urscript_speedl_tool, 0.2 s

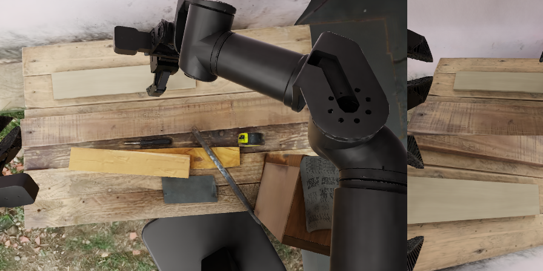R -166 726 232, -50 87 -4, -7 1 100, 95. L -412 552 66, -7 71 70, 7 70 -71, 24. Camera 758, 0 100 8, 100 0 0

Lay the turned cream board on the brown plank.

speedl(in_tool([-0.002, -0.001, 0.058, 0.01, 0.00, 0.00]), a=5) # right
rq_move(0) # right
speedl(in_tool([0.000, 0.000, 0.000, 0.00, 0.00, 0.00]), a=5) # left
rq_move(191) # left
